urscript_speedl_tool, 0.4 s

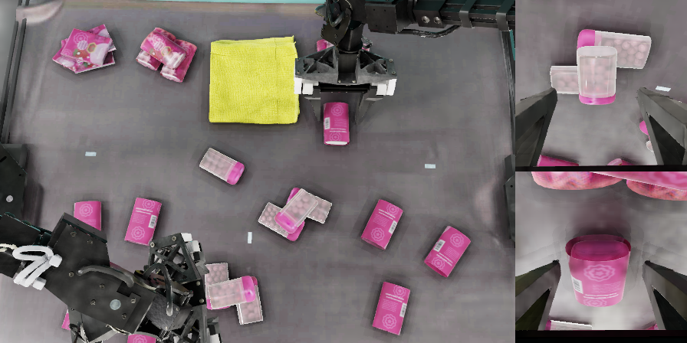R 134 785 325, 1 92 -40, 100 -2 -2, 56. L -70 725 30, 23 97 7, -23 -1 97, 56. Camera 806, 0 96 28, 100 0 0

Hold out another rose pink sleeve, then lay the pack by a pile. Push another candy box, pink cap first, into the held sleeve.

speedl(in_tool([-0.161, 0.082, -0.023, 0.17, 0.01, 0.43]), a=5) # right
rq_move(23) # right
speedl(in_tool([0.000, 0.000, 0.000, 0.00, 0.00, 0.00]), a=5) # left
rq_move(26) # left
